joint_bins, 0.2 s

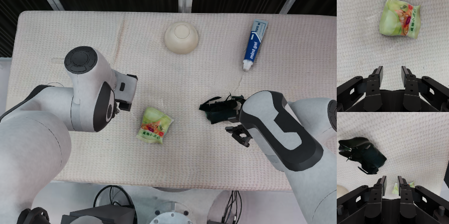R joints 18 -7 -9 -156 53 145 20, 392 -126 138, 4 49 -87, -98 18 5, 22. L joints -9 -3 7 -154 -8 151 52, 407 220 114, -1 -8 -100, -100 6 1, 34. Camera 177 28 1090, 23 4 -97, 15 -99 0

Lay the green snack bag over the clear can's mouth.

135 128 147 124 112 149 171 65 123 141 123 130 112 139 143 103
